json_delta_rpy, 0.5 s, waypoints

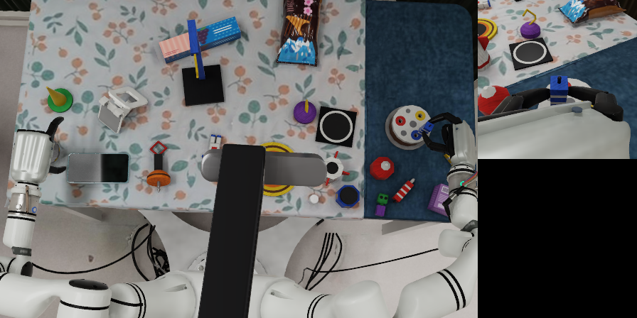R 433 -443 109, 39 76 -51, 89 -46 1, 17, tips -4 82 128, -2 123 134, -12 91 82, -30 90 78, -49 95 76. L 350 408 132, 44 -40 -80, 88 1 48, 105, tips 14 36 132, 14 156 141, 22 87 83, 39 88 76, 57 95 71. Camera 70 -19 1449, 20 1 -98, 5 -100 0

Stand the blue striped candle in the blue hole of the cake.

{"right": {"position": {"x": 0.6, "y": 1.8, "z": -8.6}, "rotation": {"roll": 0.0, "pitch": -0.1, "yaw": 0.3}, "grip": 0.00, "thumb": {"thumb_x": 0.0, "thumb_y": -0.1, "thumb_z": 0.0}, "index": {"index_x": 0.0, "index_y": -0.2, "index_z": -0.1}}}
